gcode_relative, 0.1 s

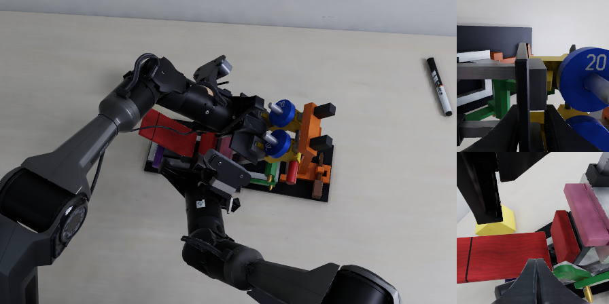R 347 77 108, 86 21 -47, -15 -77 -62, 0. L 399 -19 158, 3 -75 -66, -3 -67 75, 20. Camera -1 -14 951, 40 4 -91, 10 -99 0

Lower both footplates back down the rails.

T1 G91 G1 X0.1 Y-4.4 Z0.9 A0.2 B-0.2 C0.2 S0.0
T2 G91 G1 X0.0 Y0.0 Z0.0 A0.0 B0.0 C0.0 S18.9
